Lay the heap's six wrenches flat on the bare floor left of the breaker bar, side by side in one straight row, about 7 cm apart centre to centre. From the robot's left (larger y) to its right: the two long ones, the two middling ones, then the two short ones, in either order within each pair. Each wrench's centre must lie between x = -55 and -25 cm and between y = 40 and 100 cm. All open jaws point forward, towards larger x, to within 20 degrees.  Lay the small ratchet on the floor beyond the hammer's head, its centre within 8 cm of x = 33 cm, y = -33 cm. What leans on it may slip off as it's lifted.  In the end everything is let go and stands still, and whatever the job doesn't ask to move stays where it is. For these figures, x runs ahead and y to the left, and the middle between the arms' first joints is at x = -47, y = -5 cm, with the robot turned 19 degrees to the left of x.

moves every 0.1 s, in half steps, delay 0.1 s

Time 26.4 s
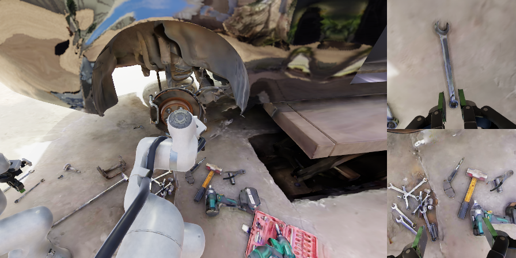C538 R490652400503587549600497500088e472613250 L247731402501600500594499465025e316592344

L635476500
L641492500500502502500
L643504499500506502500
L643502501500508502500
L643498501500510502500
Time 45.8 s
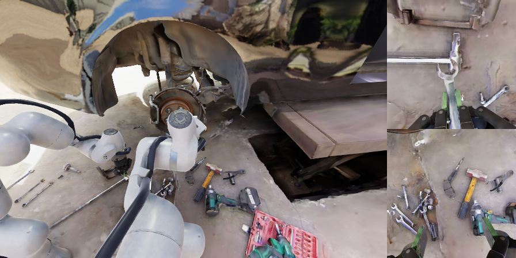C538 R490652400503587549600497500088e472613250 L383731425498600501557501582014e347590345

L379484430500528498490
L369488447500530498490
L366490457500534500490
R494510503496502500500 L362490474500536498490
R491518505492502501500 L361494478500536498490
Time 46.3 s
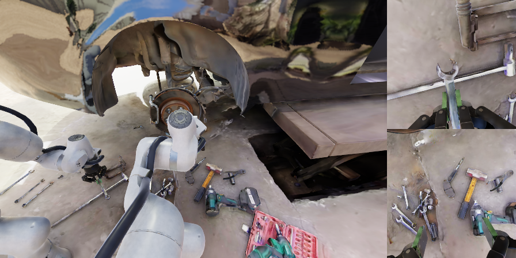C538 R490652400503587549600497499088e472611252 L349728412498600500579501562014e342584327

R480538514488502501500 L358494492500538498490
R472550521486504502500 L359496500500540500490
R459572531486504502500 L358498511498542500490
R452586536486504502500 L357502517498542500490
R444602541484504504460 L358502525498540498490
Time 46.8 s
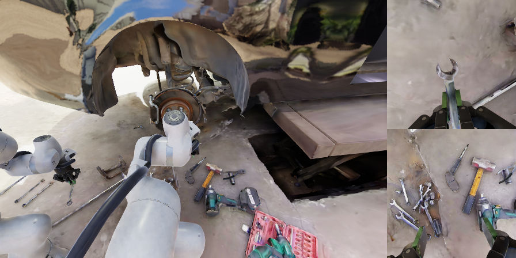C538 R482668405503593537600498497088e472601264 L311728412499600501596501529014e335585328

R441610545484506504460 L360500524498540500490
R437612548482506502460 L360500526498538498490
R437612546482504502460 L362502528498538498490
R437608546482504502462 L362502528498536498490
R439610547484506504471 L364502528500534498490
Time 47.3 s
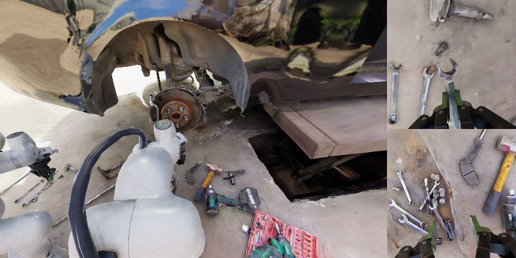C538 R466698415502598520600499493048e472588294 L274728418499600500600501493014e325589341

R439612547484506502481 L374500527500532498490
R439610547484504502490 L380502524500530498490
R445608545484504502500 L394504524498526498490
R453604542486504502500 L404508523498524498490
R464594532488504501500 L422524519500514498490
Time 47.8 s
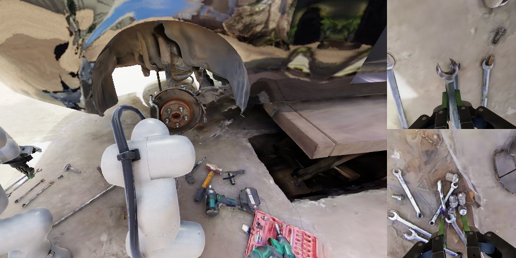C538 R452727426500600505599500489028e470587332 L244729423499600499595501467014e314597353

R471584524490504501500 L437538515500506498490
R486566514494502501500 L463550510
R493556509 L479552512
R500538504 L495546509
R500526502 L498538504
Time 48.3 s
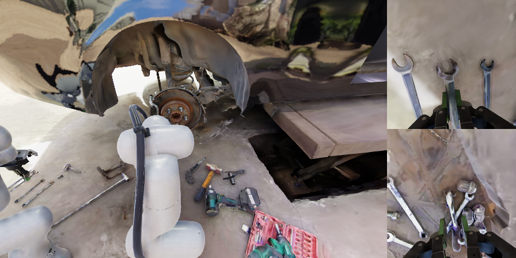C538 R448744428500600500599500487028e469594351 L234741425499600499594500465014e306605361

R500508502 L500524504
L500516504
L498506504
hold
hold
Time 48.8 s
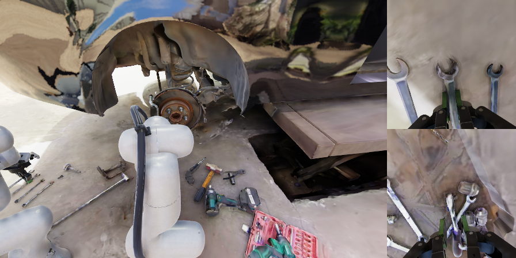C538 R448745429500600500599500487028e469595353 L234745425499600499594501465014e304608363

hold
hold
hold
hold
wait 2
R503508506 L500498500500500500515
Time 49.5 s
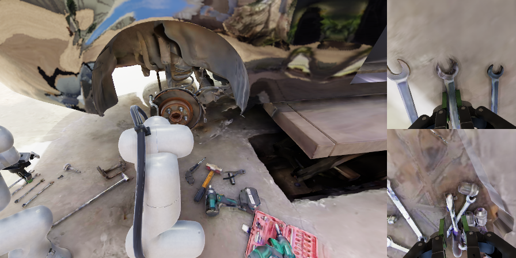C538 R448745429500600500599500487028e469596354 L234745425500600499594500465014e304608363

R503516512 L500496500500500500515
R501534512 L502496500500500500515
R499544508 L502498498500500500507
R498542504
R500532504
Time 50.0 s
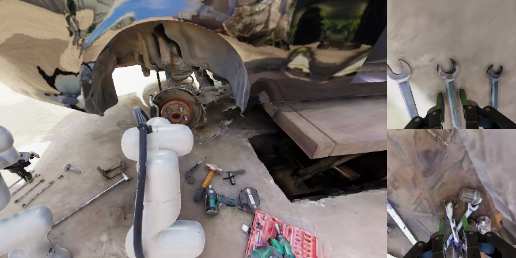C538 R448753430500600500599500487028e469599359 L234744426500600499594500465030e304608363

R500518504
R498512502
R498506502498502500472
R500504500498502500472
R500504500500500500474
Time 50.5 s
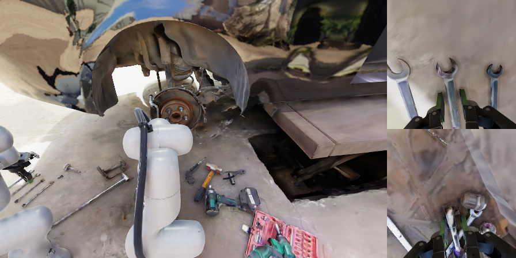C538 R448755430500600500599500486022e468601362 L234744425500600499594500465030e304608362

R500502500500500500478
R500502500500500500478
R500502500500500500478
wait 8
R492500501 L500488500
R486498502 L500476500
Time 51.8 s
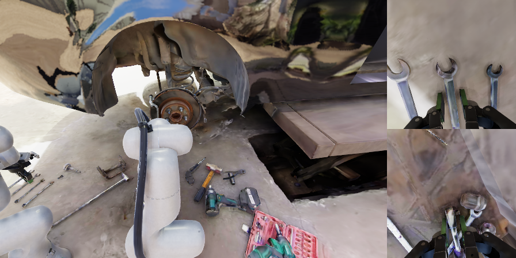C538 R448755431500600500599500486022e468600361 L234744425499600500594500465030e305606361

R478484505 L506450497
R474470503 L509434495
R486444502 L549434490
R498426498 L584446482
R509410495498506502490 L622476478
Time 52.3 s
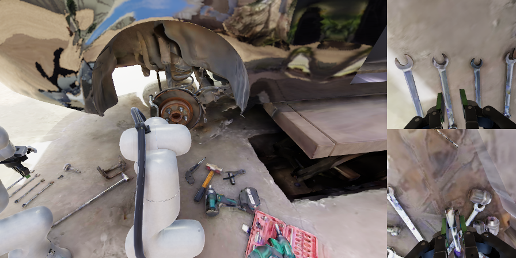C538 R444746432501600501599500486022e468597355 L244729424500600499594500465030e312599354

R517406494498510502490 L630494475500496500500
R556414493498516500490 L636506472500492500500
R588428492498520500490 L636502474500492502500
R622452492498524500490 L634496474500492502500
R628464493500526502490 L634498474500490502500
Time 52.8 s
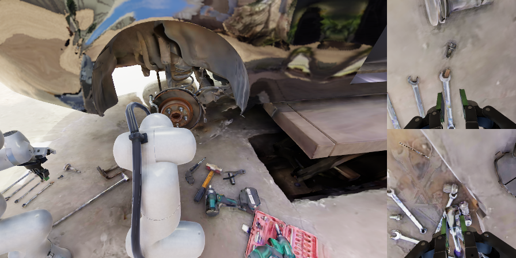C538 R462727431500600500595500470022e472589341 L279728418500600499595500470030e325589341

R629470497500528502490 L634500476500488500493
R629470501500528502490 L634500476502486500493
R627472519498528500490 L634498478502486500495
R625476536498528500490 L634500476500486502500
R618484559498528502490 L637500482500486502500
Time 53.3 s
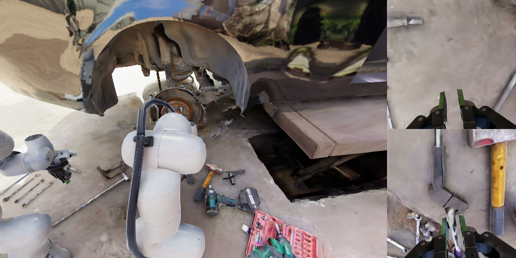C538 R497721434501600501584500445022e479589340 L315728411500600500598500481022e335585329

R615488567498528502490 L635502486500486500500
R604490582498526502490 L636502492500486500500
R597490589498524502490 L636504496500484500500
R590494600498522502490 L639504502500484500500
R589496604498518502490 L637506504500486498500
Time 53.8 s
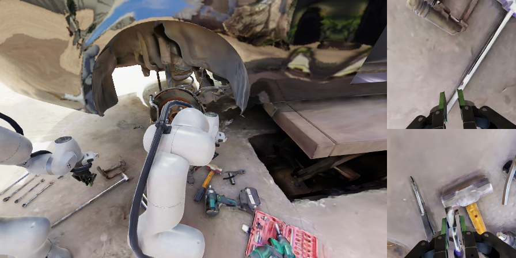C538 R526720455501600500568500426022e487599357 L351729409499600500600501494022e342584326

R585498607498510502490 L639510514500486498500
R585496607500504502490 L639510520500486500500
R582504601 L636512528498486500500
R578510598 L633512535498486500500
R548544567 L631514539498488500500
